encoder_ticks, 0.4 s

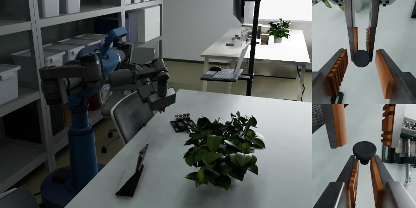R joints 42 86 -39 -50 -86 83, 442 -84 153, -21 57 -79, 76 61 24, 11. L joints -25 84 -100 -25 57 -52, 421 -65 170, 64 -60 -47, -75 -61 -24, 27. Camera 988 -1676 805, -32 88 -34, 94 34 0
2527,3028,1602,1484,1074,2992,11,1766,3001,906,1758,2691,1452,27

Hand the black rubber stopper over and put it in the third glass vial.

2527,3028,1602,1484,1074,2992,7,1770,3006,915,1760,2687,1455,27
